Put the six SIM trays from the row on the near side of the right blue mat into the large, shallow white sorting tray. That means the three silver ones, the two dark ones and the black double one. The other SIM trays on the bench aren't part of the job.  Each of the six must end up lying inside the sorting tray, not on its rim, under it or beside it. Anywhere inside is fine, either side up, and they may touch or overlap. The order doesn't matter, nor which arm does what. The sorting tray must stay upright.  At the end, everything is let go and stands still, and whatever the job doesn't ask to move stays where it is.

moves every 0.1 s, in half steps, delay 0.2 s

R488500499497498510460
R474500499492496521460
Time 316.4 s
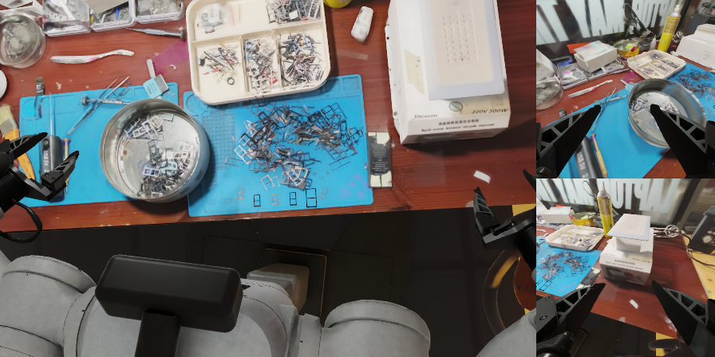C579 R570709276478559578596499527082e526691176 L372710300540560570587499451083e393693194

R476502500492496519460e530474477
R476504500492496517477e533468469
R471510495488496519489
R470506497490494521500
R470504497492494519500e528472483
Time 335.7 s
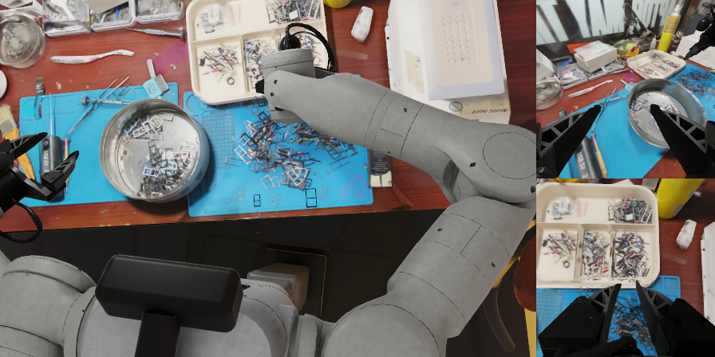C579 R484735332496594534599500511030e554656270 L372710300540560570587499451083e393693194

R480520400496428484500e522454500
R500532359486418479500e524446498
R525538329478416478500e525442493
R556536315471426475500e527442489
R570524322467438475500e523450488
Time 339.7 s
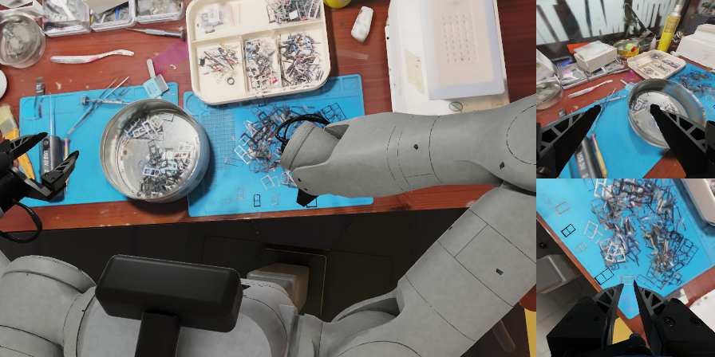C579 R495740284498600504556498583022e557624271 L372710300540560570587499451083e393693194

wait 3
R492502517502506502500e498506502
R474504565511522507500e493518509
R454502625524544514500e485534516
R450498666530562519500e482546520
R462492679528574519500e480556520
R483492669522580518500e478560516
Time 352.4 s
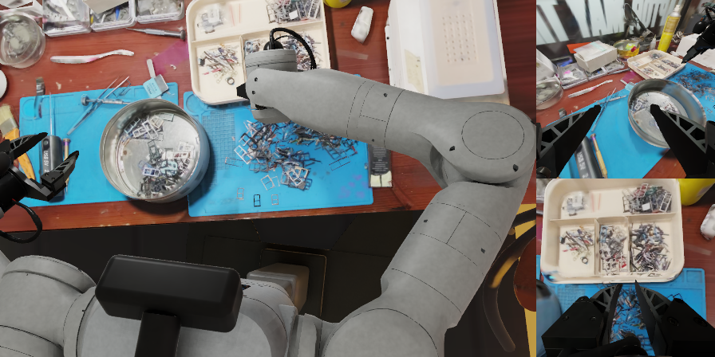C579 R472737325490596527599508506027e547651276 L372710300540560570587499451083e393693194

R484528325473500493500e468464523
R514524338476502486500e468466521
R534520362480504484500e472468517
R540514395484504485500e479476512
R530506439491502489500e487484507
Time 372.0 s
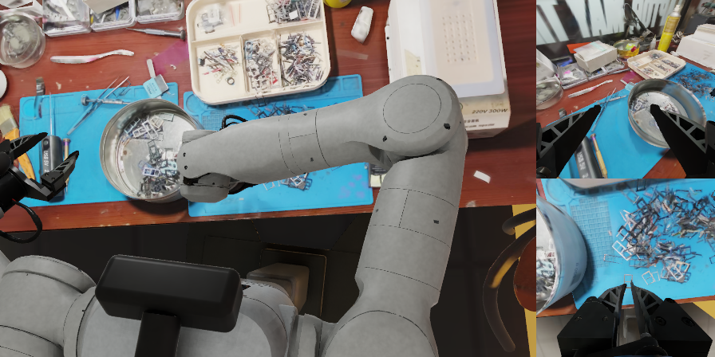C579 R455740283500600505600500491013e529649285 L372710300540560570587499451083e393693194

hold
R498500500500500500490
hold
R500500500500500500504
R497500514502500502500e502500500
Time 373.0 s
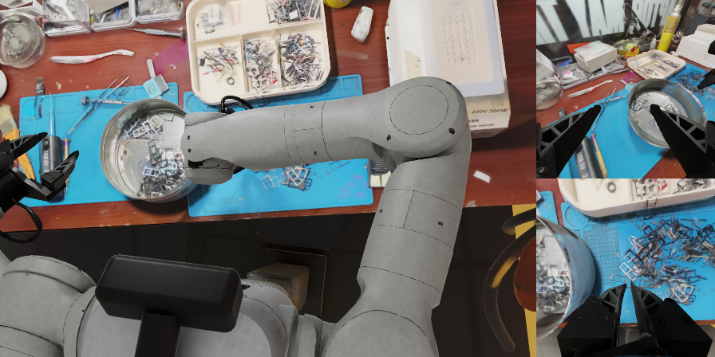C579 R453740298495599513600506496013e531649284 L372710300540560570587499451083e393693194

R583494683524494500490e535510484
R605496662519496494504e533508485
R622500632513498489500e529508485
R619502601507498487490e525506487
R601504568503500490490e519506490
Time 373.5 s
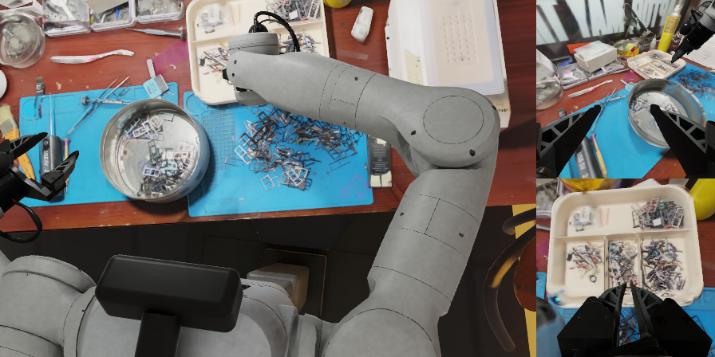C579 R473738345493594533600505507013e539652280 L372710300540560570587499451083e393693194

R566502540501502494504e513504493
R528502515e506502497
R504500504498500500490
hold
R500498500500500500504
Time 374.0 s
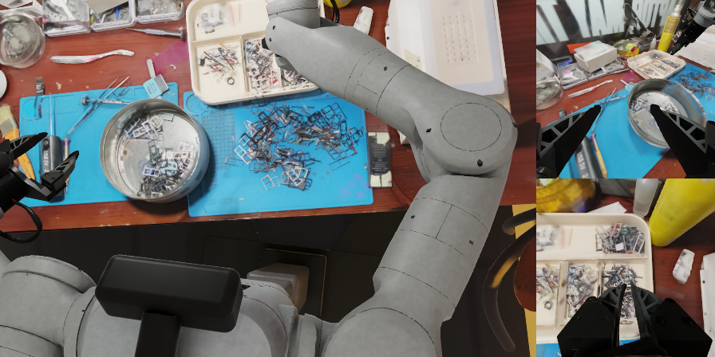C579 R488739354498594534600500507013e542652279 L372710300540560570587499451083e393693194

hold
R498498500500500500490
hold
R500500500500500500504
R500512504
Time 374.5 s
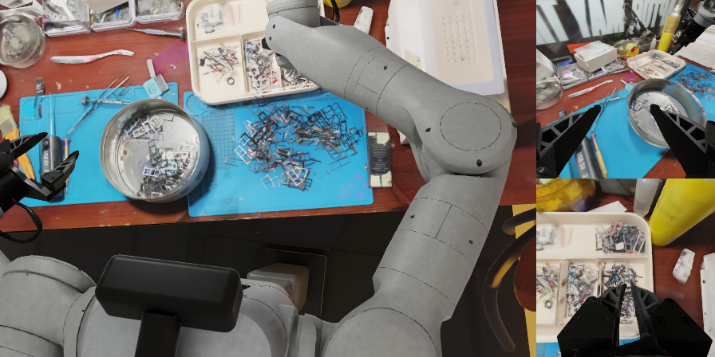C579 R487739354498594534600500507013e542653279 L372710300540560570587499451083e393693194

R501524506500500500490
R502532504
R502534504500500500504
R500534504
R500524500500500500490
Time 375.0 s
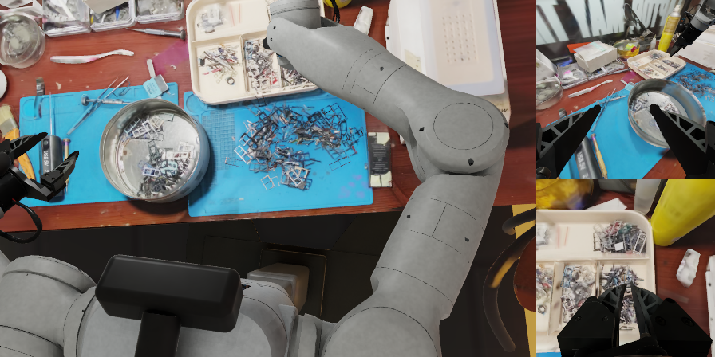C579 R487743356498594534600500507013e541654279 L372710300540560570587499451083e393693194

R500520500
R500520504500500500504
R500516500498500498514
R502508498498500498513
R502502498500500500509
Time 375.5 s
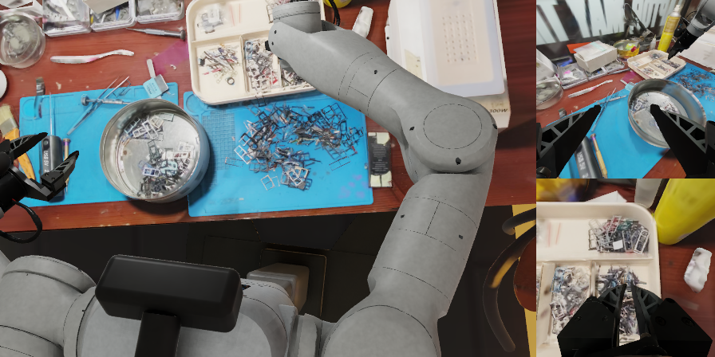C579 R487748357498594535600500507014e539656279 L372710300540560570587499451083e393693194

hold
hold
hold
R499486494
R499470488
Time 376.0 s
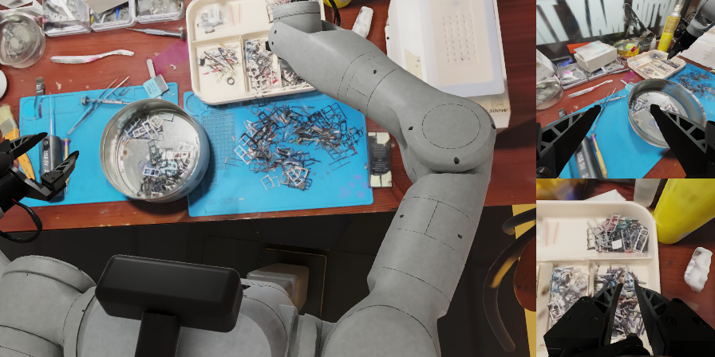C579 R488748357498594534600500506025e540655279 L372710300540560570587499451083e393693194

R501438474
R502416460
R499406450
R498406442
R498442464
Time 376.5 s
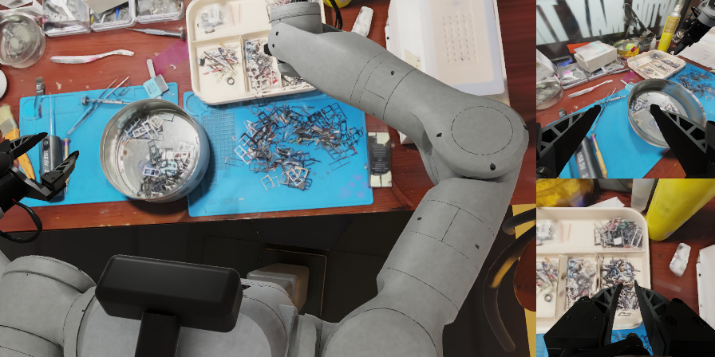C579 R489734348499594534600499506025e546651277 L372710300540560570587499451083e393693194

R497478492
hold
hold
hold
hold
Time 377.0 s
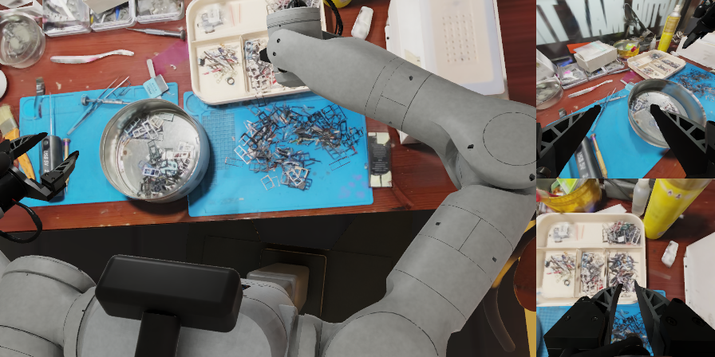C579 R488727344498594534600500507025e552647275 L372710300540560570587499451083e393693194

hold
hold
hold
hold
hold
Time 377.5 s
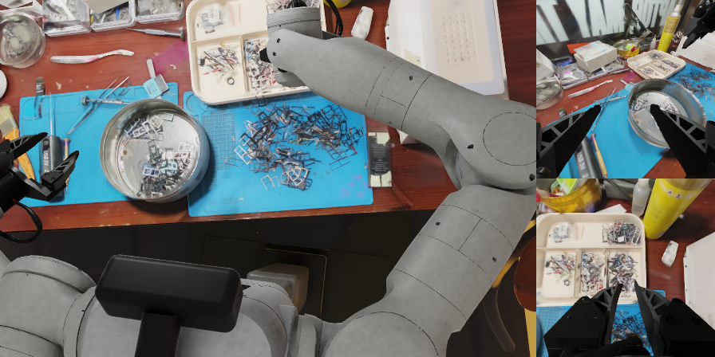C579 R488727344498594534600500507025e552647275 L372710300540560570587499451083e393693194

hold
hold
hold
hold
hold
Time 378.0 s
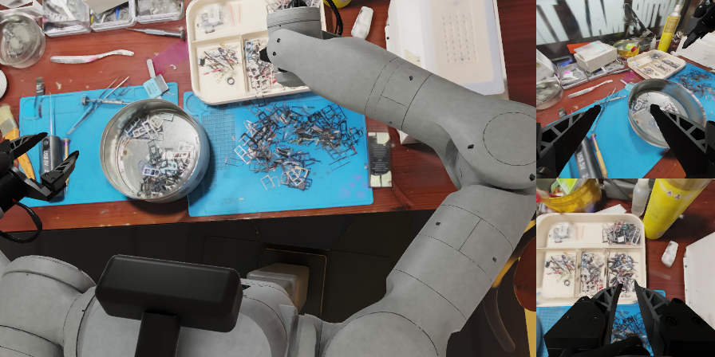C579 R488726344498594534600500507025e552647275 L372710300540560570587499451083e393693194

done
